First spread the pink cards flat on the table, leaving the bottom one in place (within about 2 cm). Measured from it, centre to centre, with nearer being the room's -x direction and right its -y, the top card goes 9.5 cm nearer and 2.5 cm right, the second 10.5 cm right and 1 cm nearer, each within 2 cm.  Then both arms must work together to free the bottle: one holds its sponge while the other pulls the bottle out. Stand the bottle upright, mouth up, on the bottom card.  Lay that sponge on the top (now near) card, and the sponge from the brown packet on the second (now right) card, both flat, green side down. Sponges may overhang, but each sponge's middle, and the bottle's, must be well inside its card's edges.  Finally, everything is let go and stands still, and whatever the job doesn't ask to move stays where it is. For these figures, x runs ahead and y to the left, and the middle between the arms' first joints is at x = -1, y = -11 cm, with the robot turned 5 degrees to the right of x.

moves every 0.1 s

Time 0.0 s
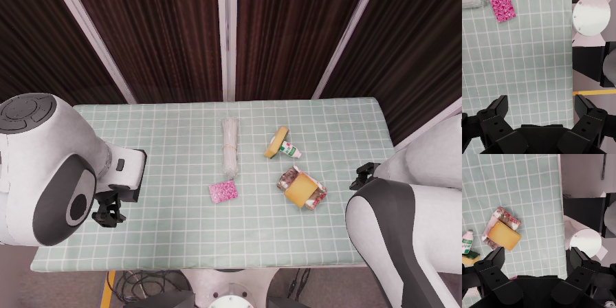C566 R566650284497600498490497401085e556563168 L437652291500600495495495400085e432563177

L507507503500500500494
L513514506500499500494
L527529512501499500482
L540544517501498500486
L552558521500498500473
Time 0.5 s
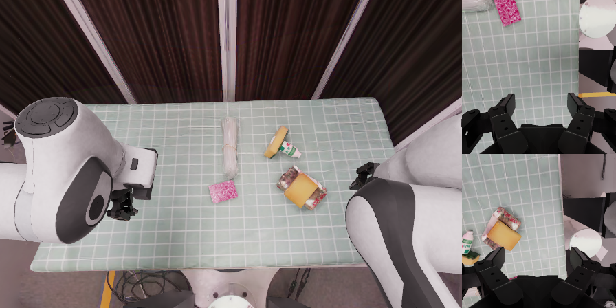C566 R566650284497600498490497401085e556563168 L443657295499600497496497400066e433561182

L559567523500497500482
L562571525499497499467
L562573526499497499474
L562573526499496499466
L562572528499496499475
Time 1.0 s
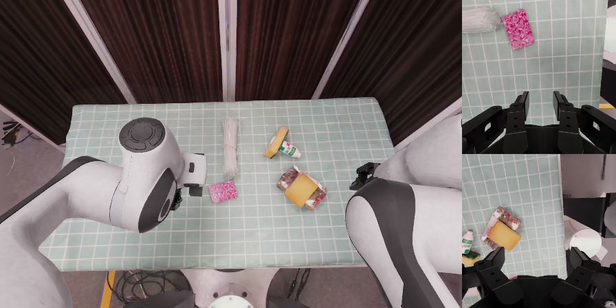C566 R566650284497600498490497401085e556563168 L464680303499600500498500400028e437556205

L560571528499496498472
L557570528499497499481
L547567524499498499486
L539564521499498500494
L529554517
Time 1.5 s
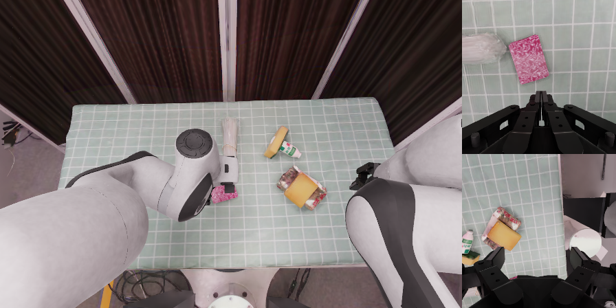C566 R566650284497600498490497401085e556563168 L480701310500600501501501400002e444559233

L522544513
L514529510
L509518508
L505510506
L503506505
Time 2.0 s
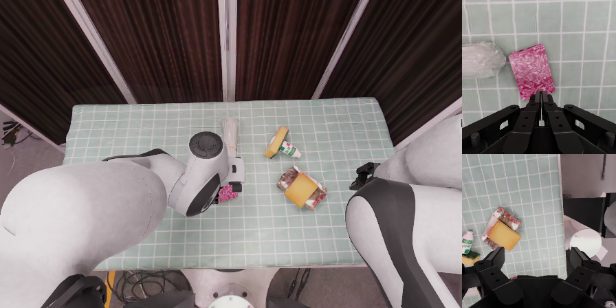C566 R566650284497600498490497401085e556563168 L484709312500600499502499400002e446563244

L502505503
L502505503
L502506502
L502505501
L501504501
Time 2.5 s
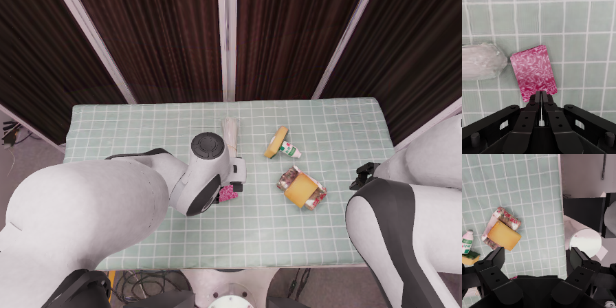C566 R566650284497600498490497401085e556563168 L485711312500600500502500400002e447563245

hold
hold
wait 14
L502500500
L504502501
L505503502
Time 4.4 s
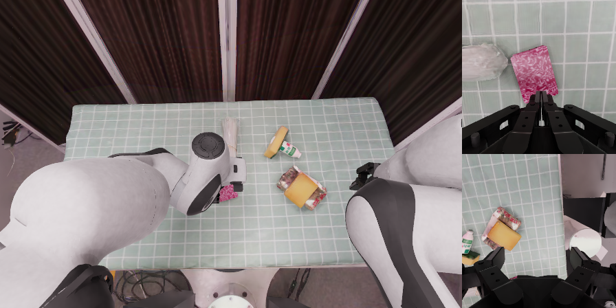C566 R566650284497600498490497401085e556563168 L485711313500600500502500400002e447564246

L507504503
L509506504
L509507505
L510509505
L510511506
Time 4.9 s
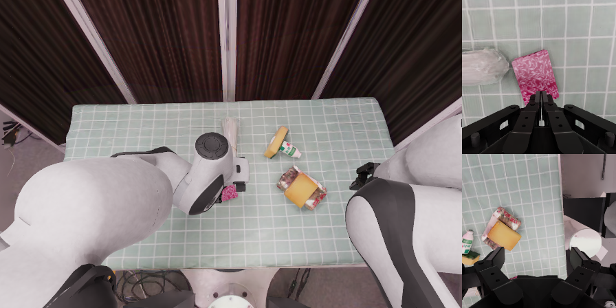C566 R566650284497600498490497401085e556563168 L487711313500600501501501400002e447564246

L510512506
L510513507
L509513507
L508513507
L507514506
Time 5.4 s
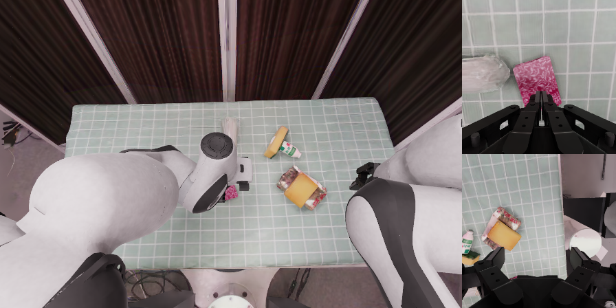C566 R566650284497600498490497401085e556563168 L489713314500600500501500400002e449565249

L506515506
L505514505
L504514505
L504515504
L503513504
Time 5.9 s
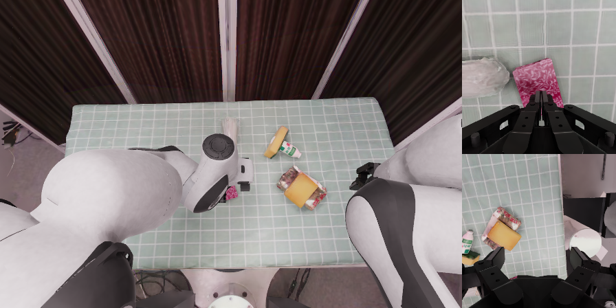C566 R566650284497600498490497401085e556563168 L490716314500600500501500400002e449567251

L503514504
L503515504
L503513504
L503514504
L504515504
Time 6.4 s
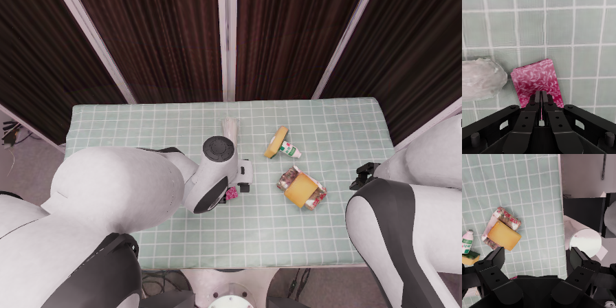C566 R566650284497600498490497401085e556563168 L490718314500600500501500400002e450568253

L504513504
L503514504
L503515504
L503514504
L503512504
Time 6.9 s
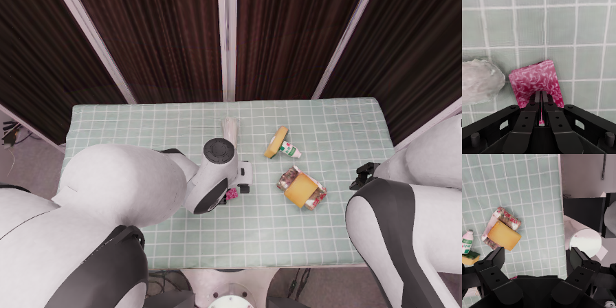C566 R566650284497600498490497401085e556563168 L490721314500600500501500400002e451570255

L503509504
L503507504
L503508504
L502507503
L501507501
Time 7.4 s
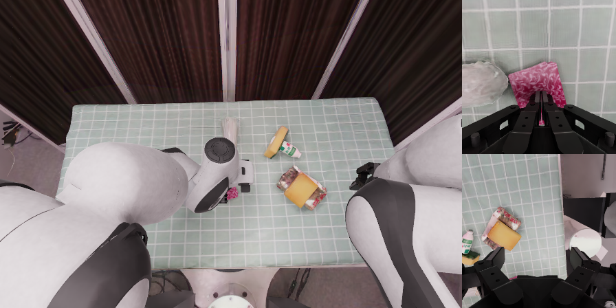C566 R566650284497600498490497401085e556563168 L490721316500600501502501400002e451570256

L501507500
L500507499
L500500500
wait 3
L502500492
L503500484
L505501475
L506501467
L505501461
L504501457
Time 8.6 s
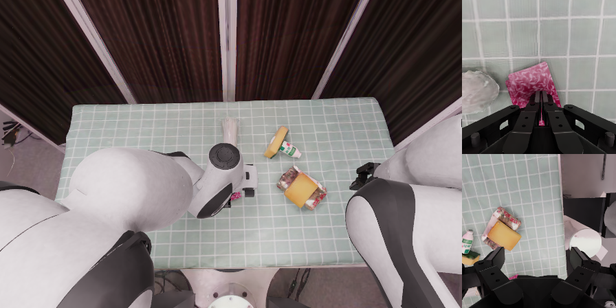C566 R566650284497600498490497401085e556563168 L494721311500600501502501400002e453569254

L502502455
L501502455
L500501455
L499500457
L497499466
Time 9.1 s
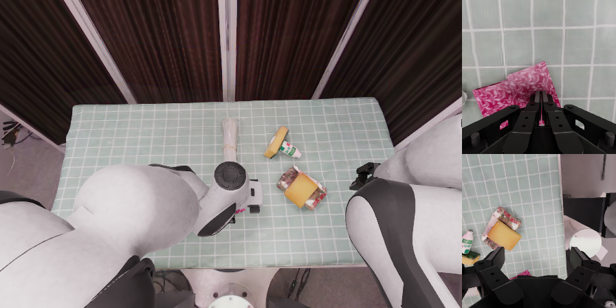C566 R566650284497600498490497401085e556563168 L497722300500600500502500400002e455568250

L496498469
L497497472
L497496474
L498496475
L497496479
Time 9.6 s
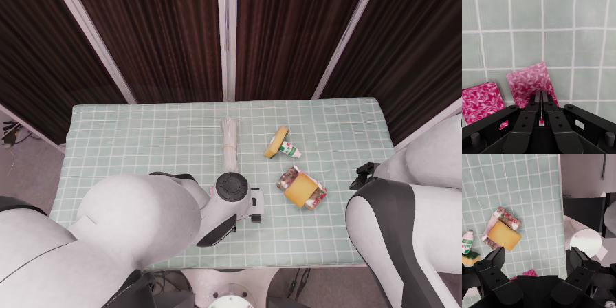C566 R566650284497600498490497401085e556563168 L497723294500600500502500400002e455567248

L497496480
L497496480
L497496479
L497497479
L497497481
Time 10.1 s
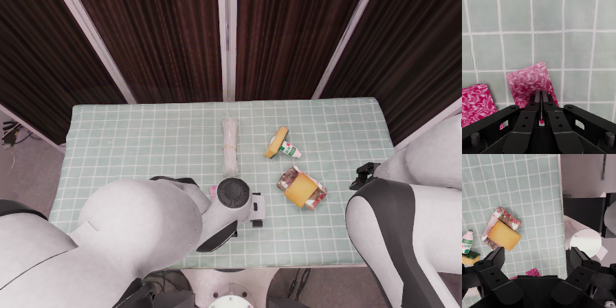C566 R566650284497600498490497401085e556563168 L498723291500600500502500400002e456566247

L496497484
L495496487
L495496488
L500500500
L500500500
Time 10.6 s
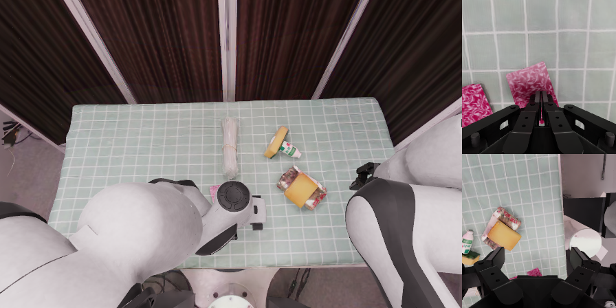C566 R566650284497600498490497401085e556563168 L498723289500600500502500400002e456566246

L501500502
L501500502
L501500502
L501500502
L501500502
L501500502
L501500502
L501500502
L501500502
L501500502
L501500502
L501500502
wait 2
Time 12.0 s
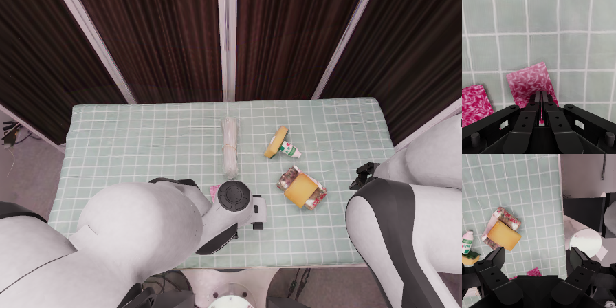C566 R566650284497600498490497401085e556563168 L498722290500600500502500400002e455566246

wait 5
L498492505
L496483509
L491480527
L486477542
L481481553
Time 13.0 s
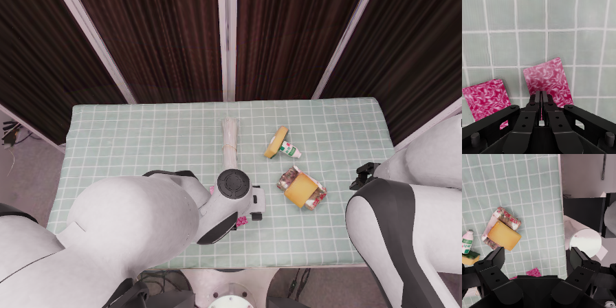C566 R566650284497600498490497401085e556563168 L496719298499600500502501400002e454566247

L480487557
L484496546
L489504535
L495512523497501499499
L498515515497501499499
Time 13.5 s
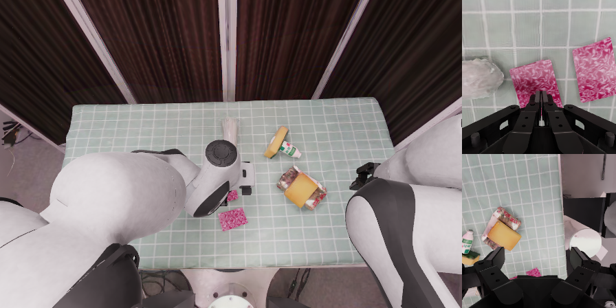C566 R566650284497600498490497401085e556563168 L490718313498600501503501400002e451567251

L500512509498501498499
L501507506
L500502504
L500499504
L500498503
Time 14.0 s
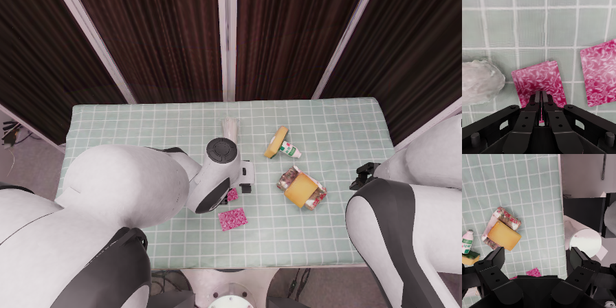C566 R566650284497600498490497401085e556563168 L490721314498600500503500400002e452570255

L500498503
L500498502
hold
hold
L502499499
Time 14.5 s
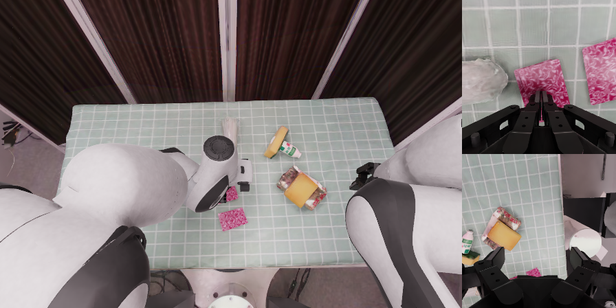C566 R566650284497600498490497401085e556563168 L490720315500600499502499400002e451570255

L502499499
L502499498
L501500498
hold
hold
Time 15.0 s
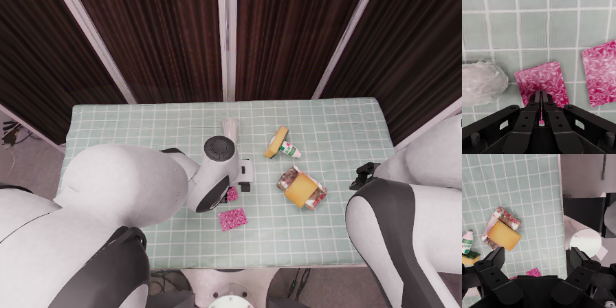C566 R566650284497600498490497401085e556563168 L490720315500600500502500400002e451570255

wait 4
L500502499
L500505499
L500509499
L500512500
L500513501
L500512501
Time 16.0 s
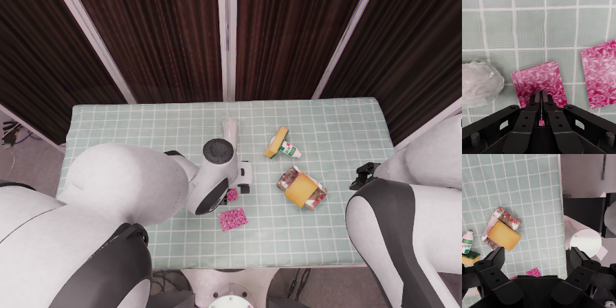C566 R566650284497600498490497401085e556563168 L491722314501600500502500400002e452570256

L507510502
L515510501
L526509500
L535510499
L541510499
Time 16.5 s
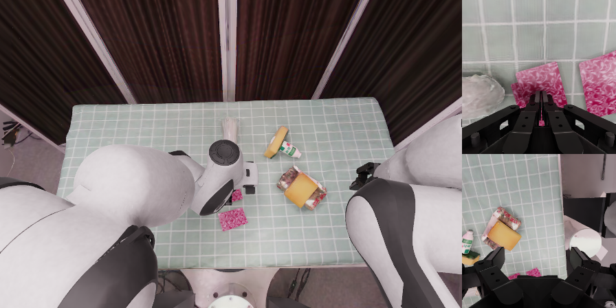C566 R566650284497600498490497401085e556563168 L496722314502600501502501400002e454571256

L543511499
L541512499
L537513500498500503499
L527513500498500503499
L523513500498499504499
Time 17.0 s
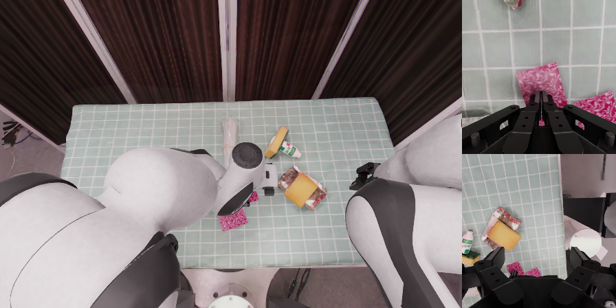C566 R566650284497600498490497401085e556563168 L509722313503600501501501400002e459573256

L520512500498499504499
L519513500498499504499
L517513500498500503499
L514513500498500503499
L513513500498500503499
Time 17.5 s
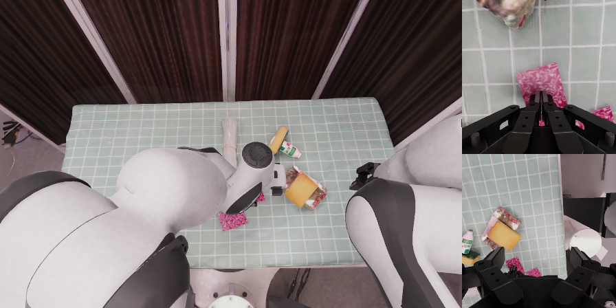C566 R566650284497600498490497401085e556563168 L514722313503600501501501400002e461574257

L513513499498499504499
L514512500498499503499
L516511499499499503499
L513511499499500503499
L510511499499500503499
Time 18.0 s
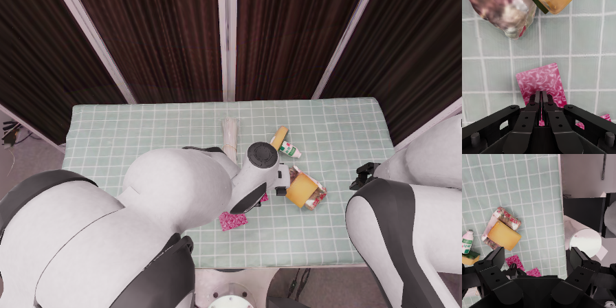C566 R566650284497600498490497401085e556563168 L517723313503600501501501400002e462575257

L507511500498500503499
L505511500498499504499
L500500500500500500499
hold
hold
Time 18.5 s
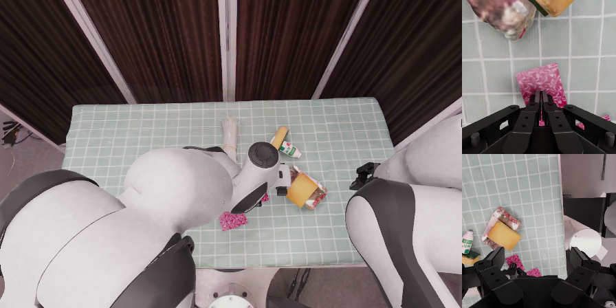C566 R566650284497600498490497401085e556562169 L517723313503600501501501400002e462575257

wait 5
R500504506500501502500 L500489500
R499509513501502503500 L500477500
R499517526502503506500 L498459500497495498514
R499525537502505509500 L494444500495491497500
R499535549502506512500 L486439501489481493512
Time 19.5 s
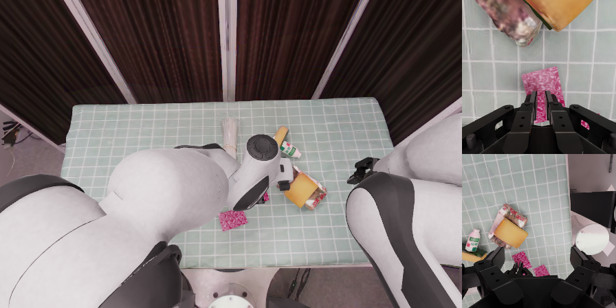C566 R566653290492600502486501401085e557561174 L519714314507600498508498400014e459572254

R499542558502507513500 L481441501484473490500
R498545566502507514500 L477448501481467487511
R498547570502507515500 L477454500479464485511
R498548572502507515500 L479458499478463484520
R500548573502507514500 L482459498478463484512
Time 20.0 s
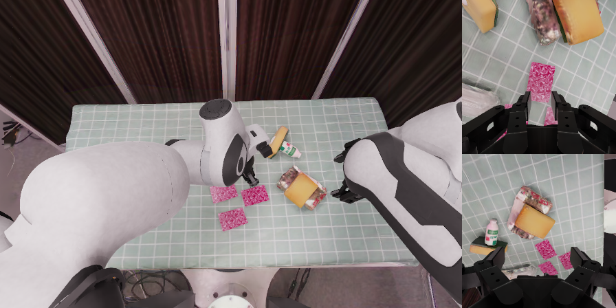C566 R564667310474596509476502403085e561556199 L511697317530594484548471417032e448564247

R501548573502507514500 L485458498478463483523
R501549574503507513500 L487456498478463483514
R502549574503506513500 L488455498478462483523
R502550575504506513500 L488454498477461483517
R501551570504506511500 L487454499477461482520
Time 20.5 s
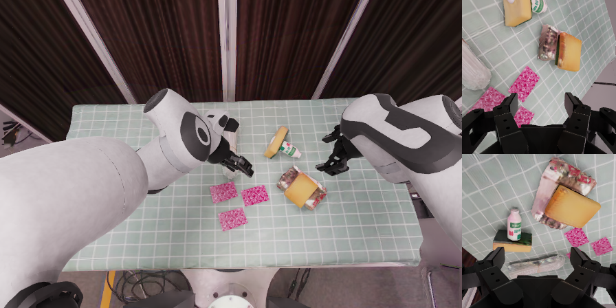C566 R562681333458589516466501406085e563559228 L505684320559579484570441460061e442561240

R500553566503506510500 L487453499477461482512
R497552552502504507500 L488455499479464483520
R495549541502502505500 L490457498480467484512
R494540529502501503500 L494463496484475487512
R495531521 L497469495487481489507
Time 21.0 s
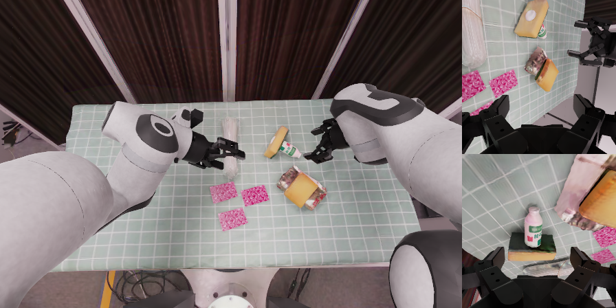C566 R560697347451585519462499408085e563569248 L499672322576565498565424506083e439558232

R498520515 L501477494492489492500
R501511512 L504482494495495495500
R503506509 L505485494497498496500
R504504508 L506487495497500496500
R503505507 L506487496498500496500
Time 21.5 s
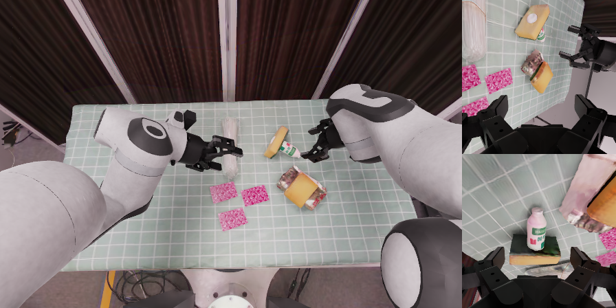C566 R559700349451585520461499408085e562571251 L499670321578563501562423514085e439557229

R503505506 L506488496498501496500
R502506505 L505489497499501497500
R502505504 L504492498
R501504502 L503495499
L502498500
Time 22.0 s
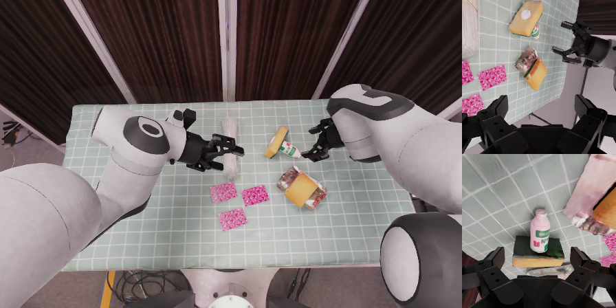C566 R560701350451584521461500408085e563572252 L500667321580560500560421514085e439557227

L502501500
L501502500
R500498500 L501502500
L500502501
L500502501
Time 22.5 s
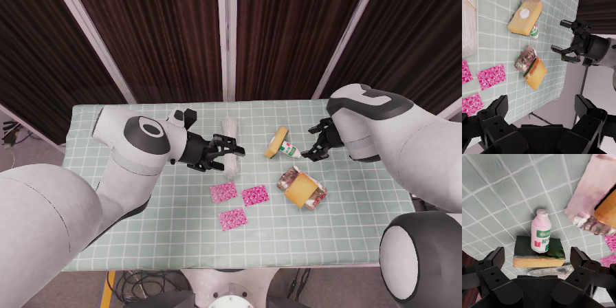C566 R560701351451584521461500408085e563572252 L500667320580560500559421514085e439557227

L500502501
L500502501
L500502501
L500502501
L500502501
L500502501
L500502501
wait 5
R495507500
R490515501500502500500
R484527504500502500494
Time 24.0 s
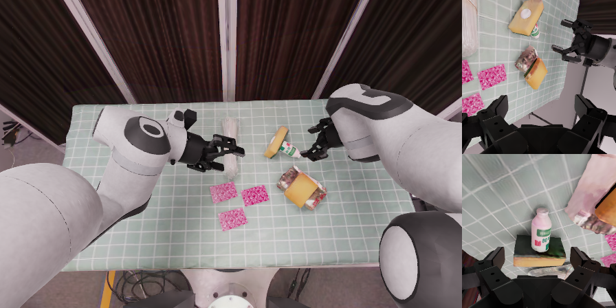C566 R559702351450584522460500408084e563573253 L500667320580560500560421515085e439557227

R479539505499503499494
R478545506499501499491
R479546508499500499495
R484538510
R488530513
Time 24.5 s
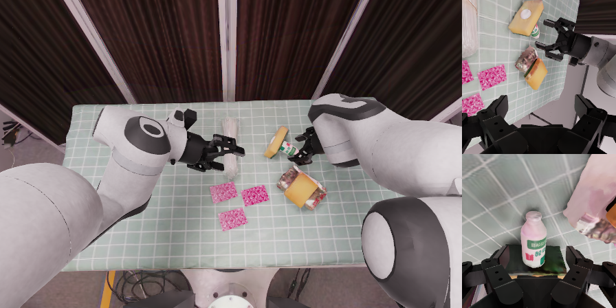C566 R551714351451584521459499409074e562577259 L500667320580560500560421514085e439557227

R492523513
R493519512
R495514510
R496512509
R497509507
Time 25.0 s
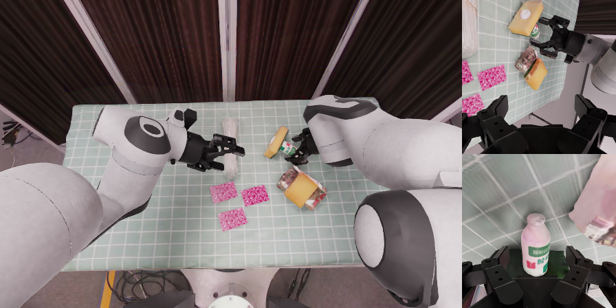C566 R550717353451584521458499409074e561580262 L500667321580560500560421514085e439557227

R498508507
R498508506501500499460
R498508506501500499460
R497508505501500499460
R498507504500500499460
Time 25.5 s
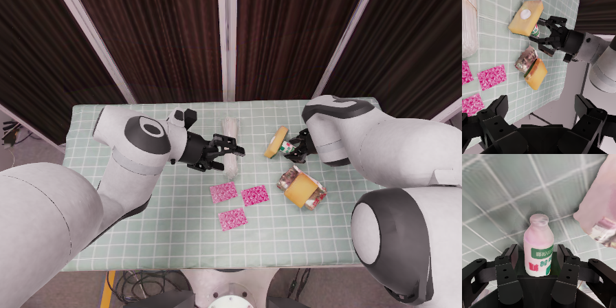C566 R550719354451584522458500409047e561581263 L500667321580560500560421514085e439557227

R499504502500500499460
R500501501500500500460
R501499500500500500465
R501499500500500500466
R501499500500500500466
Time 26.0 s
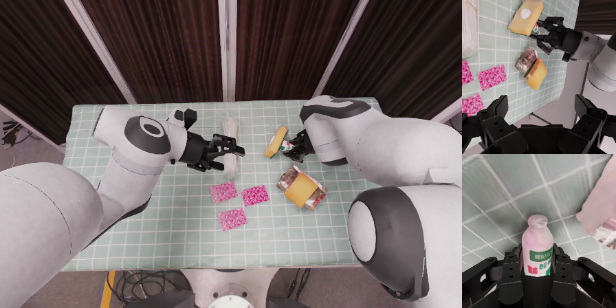C566 R549719354452585522459500409034e561582263 L500667321580560500560421514085e439557227

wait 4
R501488499
R500477499
R495459492500496503490
R488443484500491506490
R472437465499481513490
R461437446499472519490
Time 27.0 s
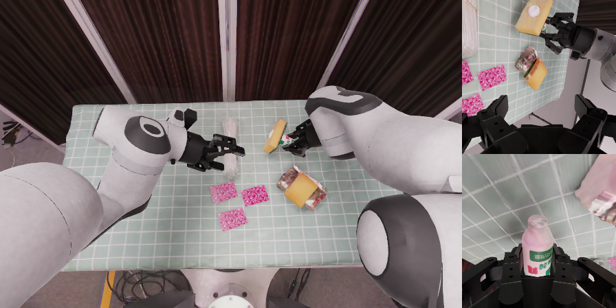C566 R545708354444581518469500405034e561578259 L500667321580560500560421514085e439557227

R454443430499465522490
R453450423500462524490
R456457426501463523490
R459461431501465522490
R468469444501472517490
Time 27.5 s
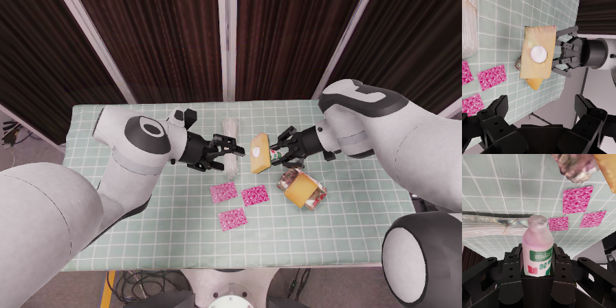C566 R528692334422561490512499401034e564572253 L500667321580560500560421514085e439557227

R476474455500478513490
R487481468500486508490
R495485477499492504490
R500488483499495502490
R502488485499496502490
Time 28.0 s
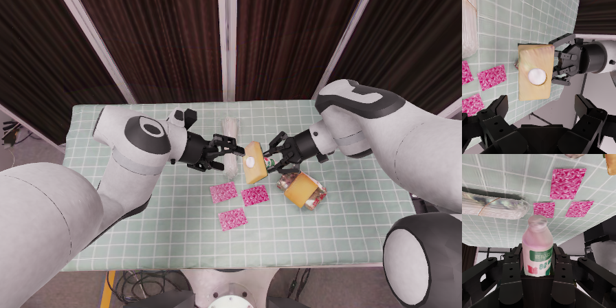C566 R523690328419556480525501403034e564572252 L500667321580560500560421514085e439557227

R502488485499497502490
R502488486498497502490
R502490488
R501493490
R499497493
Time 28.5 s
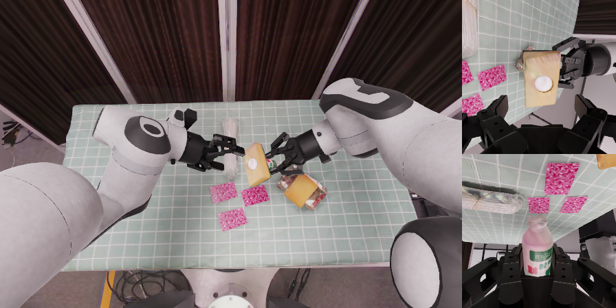C566 R524687325419554477527501404034e565571251 L500667321580560500560421514085e439557227

R498500495
R498501498
hold
R500502502
R501501502
R501501503
R501501503
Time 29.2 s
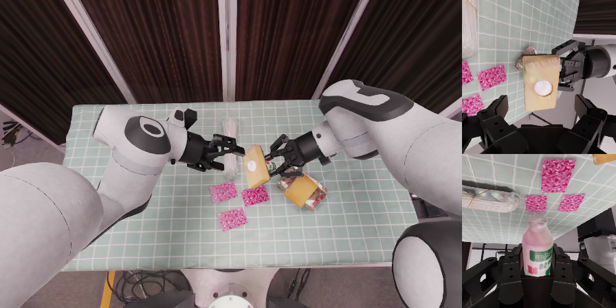C566 R523686323419553477528500404034e565571250 L500667321580560500560421514085e439557227

R501501503
R501501503
R501501503
R501501503
R501501503
R501501503
R500501502
R500501502
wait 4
L510507500499499501500
L519514500
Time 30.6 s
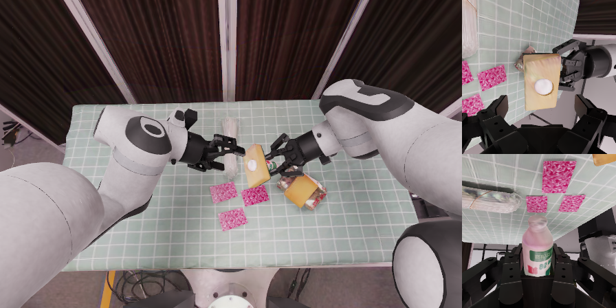C566 R524686324419554477527500404034e565571250 L501668321580561500560421514085e439557228

L531523500
L540529500498499501500
L538528501
L533525503
L524519505
